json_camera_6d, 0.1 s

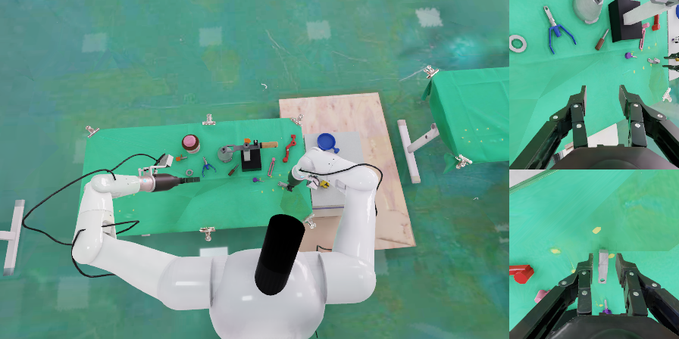R 173 76 1403, -8 28 96, -32 90 -29, 30. L -272 47 1241, 54 -2 84, 84 -10 -54, 43. Camera 1415, 0 -30 -95
{"right": {"position": [0.173, 0.076, 1.403], "rotation": [0.945, 0.327, -0.017, -0.318, 0.904, -0.287], "gripper": 0.030}, "left": {"position": [-0.272, 0.047, 1.241], "rotation": [-0.095, -0.995, 0.035, 0.837, -0.098, -0.538], "gripper": 0.043}}

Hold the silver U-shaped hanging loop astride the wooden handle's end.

{"right": {"position": [0.170, 0.080, 1.414], "rotation": [0.942, 0.336, -0.011, -0.325, 0.901, -0.287], "gripper": 0.029}, "left": {"position": [-0.272, 0.047, 1.241], "rotation": [-0.094, -0.995, 0.033, 0.837, -0.098, -0.539], "gripper": 0.042}}
